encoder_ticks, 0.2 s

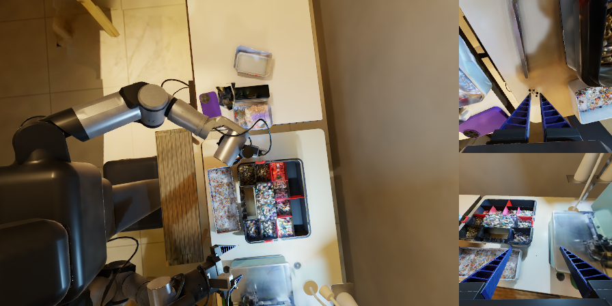R joints -10 -7 -8 -137 -14 86 -93, 438 -231 162, 80 10 -59, 11 -99 -1, 103. L joints -66 36 -53 -61 66 85 71, 448 178 16, 0 0 -100, -30 -95 0, 20. Camera 446 110 1039, 0 5 -100, 99 -10 0
1938,1970,1962,487,1891,3026,995,103,1298,2461,1441,1351,2799,3014,2859,20

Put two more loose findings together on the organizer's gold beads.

1938,1970,1962,487,1891,3026,995,103,1301,2458,1439,1356,2798,3010,2861,20
